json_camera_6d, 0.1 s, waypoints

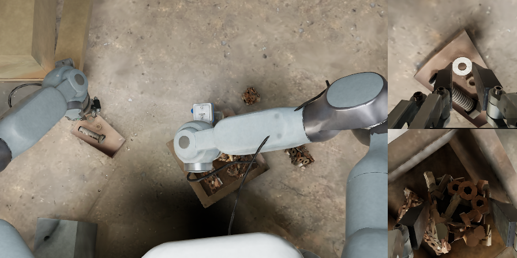R 75 46 1379, 24 6 97, 97 -4 -24, 62. L -285 -33 1446, -1 20 98, 97 -25 6, 22. Camera 1450, 0 -21 -98
{"right": {"position": [0.075, 0.046, 1.379], "rotation": [-0.021, -0.997, 0.070, 0.971, -0.037, -0.236], "gripper": 0.062}, "left": {"position": [-0.285, -0.033, 1.446], "rotation": [-0.260, -0.947, 0.186, 0.965, -0.254, 0.059], "gripper": 0.022}}

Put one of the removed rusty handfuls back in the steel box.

{"right": {"position": [0.075, 0.046, 1.379], "rotation": [-0.020, -0.997, 0.068, 0.971, -0.035, -0.235], "gripper": 0.022}, "left": {"position": [-0.285, -0.026, 1.457], "rotation": [-0.259, -0.947, 0.192, 0.966, -0.251, 0.063], "gripper": 0.000}}
